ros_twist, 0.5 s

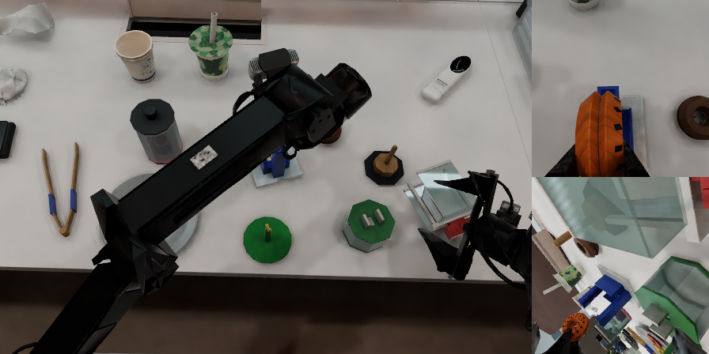R 285 -284 119, 67 48 -57, -71 19 -68, 83. L 429 -27 158, 62 21 -76, 33 -95 0, 26. Camera 8 -6 737, 47 -1 -88, 1 -100 2

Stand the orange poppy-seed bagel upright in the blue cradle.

right_twist: {linear: {x: -0.024, y: -0.059, z: -0.011}, angular: {x: 0.23, y: 0.44, z: -0.53}}
right_gripper: {position: 0.084}
left_twist: {linear: {x: 0.000, y: 0.000, z: 0.000}, angular: {x: 0.00, y: 0.00, z: 0.00}}
left_gripper: {position: 0.021}
